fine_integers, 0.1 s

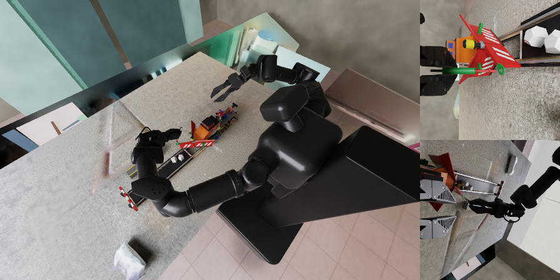R 430 -20 335, 25 87 -43, 91 -6 42, 24. L 488 219 187, 3 -86 -51, 100 3 0, 12. Camera -38 468 996, 38 -36 -85, -70 -71 -1
42985,-1987,33534,-14893,-18210,-13698,2389,48847,21923,18708,15651,16049,-8901,1166

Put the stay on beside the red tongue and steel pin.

42983,-1986,33534,-14892,-18211,-13698,2482,48841,21925,18696,15651,16051,-8903,0
